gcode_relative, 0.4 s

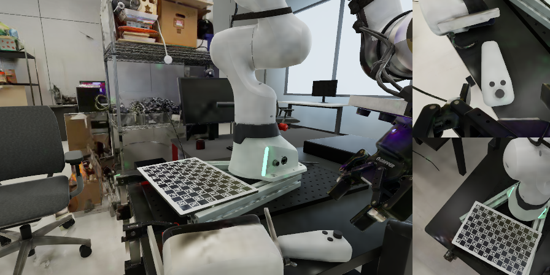R 10 291 74, 51 -30 -81, -49 -87 1, 88. Camera 349 528 273, -36 -91 -21, -93 36 0

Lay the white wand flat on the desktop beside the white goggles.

G91 G1 X-4.0 Y2.3 Z11.2 A-0.1 B0.1 C0.2 S87.6
